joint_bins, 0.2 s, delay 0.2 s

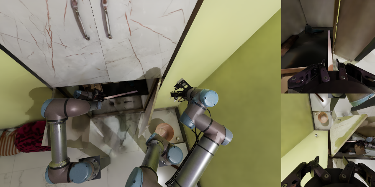R joints 46 -126 110 -95 -70 -41, 380 -366 613, 49 1 -87, -2 100 0, 87. L joints 83 -28 98 -174 -135 -109, 639 181 32, 9 -71 -69, -99 -12 0, 44. Camera 75 6 1399, 38 -14 -92, -16 -98 9

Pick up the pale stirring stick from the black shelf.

128 128 128 128 128 128 255 128 129 128 128 128 128 126
